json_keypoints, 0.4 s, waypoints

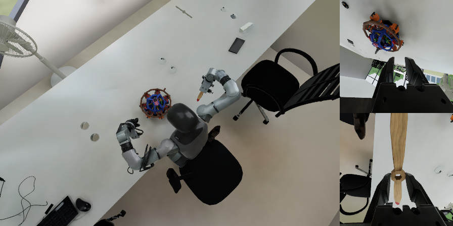R 153 -335 184, 6 1 -100, 95 31 6, 30. L 286 167 201, 37 -54 -76, 51 80 -32, 22. Camera -76 196 1235, 23 -20 -95, -68 -74 -1
{"right": {"points": [146.0, -336.3, 303.8, 129.2, -343.1, 182.6, 176.5, -327.7, 185.4]}, "left": {"points": [242.2, 232.1, 291.5, 296.9, 183.7, 194.0, 275.4, 150.2, 207.7]}}

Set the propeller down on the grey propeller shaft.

{"right": {"points": [222.5, -201.1, 333.1, 215.2, -206.1, 213.1, 230.9, -193.7, 213.3]}, "left": {"points": [242.2, 232.0, 291.6, 296.9, 183.5, 194.1, 275.2, 149.8, 207.8]}}
